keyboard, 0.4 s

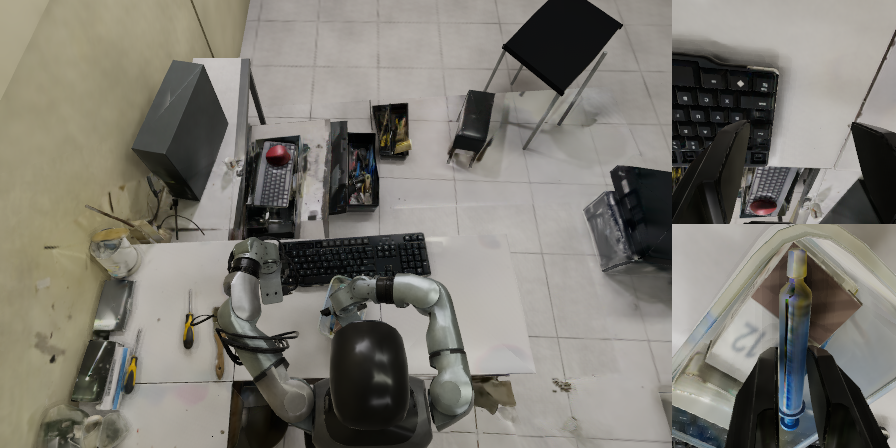R 1 1028 195, 0 100 -1, -92 -1 -40, 14. L -190 988 290, -12 99 2, -98 -12 -18, 59. Camera 1096, -2 91 40, 100 2 0

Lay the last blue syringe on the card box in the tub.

R> z15 L> x1
